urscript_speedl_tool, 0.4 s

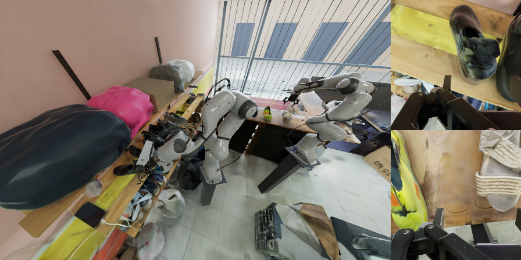R 1186 752 1252, 0 100 0, 87 0 -49, 89. L -310 634 360, -70 70 12, 7 -11 99, 75. Camera 968, 0 69 73, 100 0 0

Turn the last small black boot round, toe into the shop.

speedl(in_tool([0.000, 0.000, 0.000, 0.00, 0.00, 0.00]), a=5) # right
rq_move(0) # right
speedl(in_tool([0.001, -0.002, 0.001, 0.01, -0.03, 0.00]), a=5) # left
rq_move(38) # left
